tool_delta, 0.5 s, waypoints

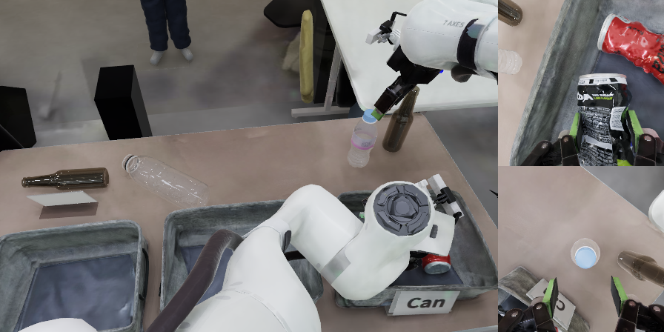R 297 542 643, -20 96 20, 70 0 72, 68. L 287 689 418, 29 86 42, 48 25 -84, 55. Camera 748, 0 75 66, 100 0 0

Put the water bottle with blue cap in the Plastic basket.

R502499501500501501499 L493504519500501502460
